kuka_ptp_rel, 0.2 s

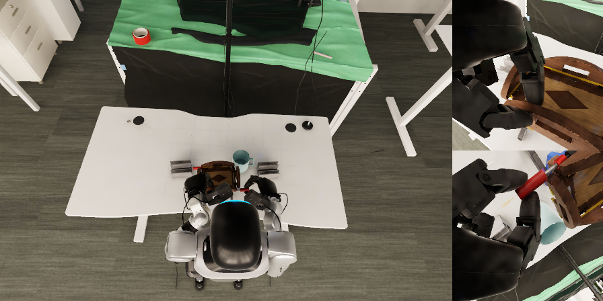R joints 11 -2 2 -22 -47 8 21, 262 -76 116, 17 67 -72, 97 2 25, 10, tips 4 74 128, 3 93 124, -44 44 62. L joints -6 14 -37 -36 90 63 -47, 250 71 152, 11 -28 -95, -99 -7 -10, 10, tips 18 -73 127, 17 -86 129, -33 -36 59. Camera -133 37 1129, 50 -3 -87, -1 -100 2

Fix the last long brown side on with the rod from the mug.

R: PTP_REL {A1 0.28, A2 -0.12, A3 1.97, A4 -0.44, A5 -0.52, A6 1.42, A7 -1.14}
R: GRIP(0.0)
L: PTP_REL {A1 -0.02, A2 0.07, A3 -0.08, A4 -0.01, A5 -0.03, A6 0.06, A7 0.00}
L: GRIP(0.0)
